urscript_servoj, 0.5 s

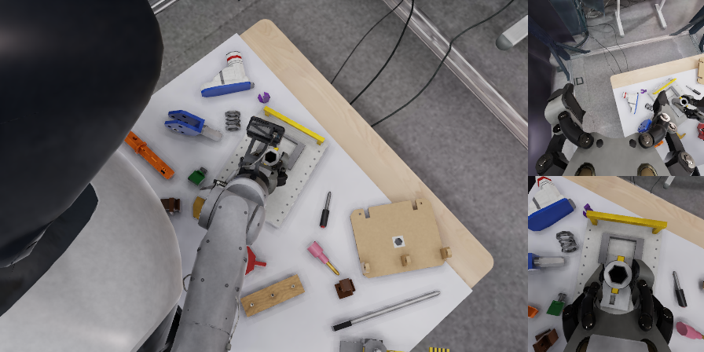R joints -89 -91 53 -82 -95 11 31, 364 46 68, 64 32 -69, 46 -89 2, 43. L joints 83 -85 -116 -117 62 -33 -69, 456 347 331, 78 -20 -59, -25 -97 0, 121. Camera 142 -192 1115, 17 20 -96, 76 -65 0
servoj([-1.5530, -1.5803, 0.9326, -1.4380, -1.6524, 0.1942, 0.5443]) # right
rq_move(163) # right
servoj([1.4563, -1.4820, -2.0322, -2.0464, 1.0845, -0.5733, -1.2074]) # left
rq_move(0) # left

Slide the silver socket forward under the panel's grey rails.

servoj([-1.5388, -1.5884, 0.9353, -1.4153, -1.6497, 0.1925, 0.5368]) # right
rq_move(179) # right
